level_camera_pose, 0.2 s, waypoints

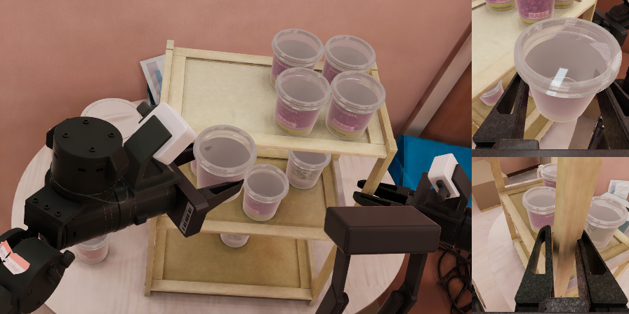R 266 629 507, -88 13 47, 47 0 88, 21. L 49 509 426, 78 21 59, 60 0 -80, 57. Camera 954, 10 75 66, 99 -13 0
R566657377412513547547500588021 L512627356578521559560500420057

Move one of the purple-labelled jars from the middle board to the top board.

R567657377413513547548500588012 L512620374583520551552501415047
